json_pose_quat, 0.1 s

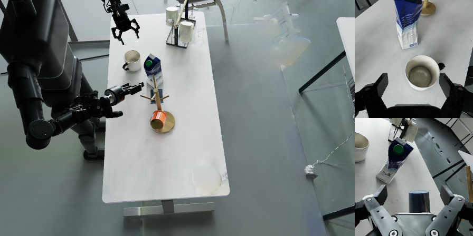R 392 -132 260, 57 69 -45, 79 -32 52, 88. L 342 216 156, 34 -61 -71, -87 -49 1, 88. Camera 562 -919 1443, 1 46 -89, 100 -3 0
{"right": {"position": [0.392, -0.132, 0.260], "rotation": [0.067, -0.624, -0.581, -0.518], "gripper": 0.088}, "left": {"position": [0.342, 0.216, 0.156], "rotation": [0.194, 0.799, -0.466, 0.326], "gripper": 0.088}}

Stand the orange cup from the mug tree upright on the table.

{"right": {"position": [0.410, -0.200, 0.233], "rotation": [0.036, -0.594, -0.638, -0.489], "gripper": 0.089}, "left": {"gripper": 0.089}}
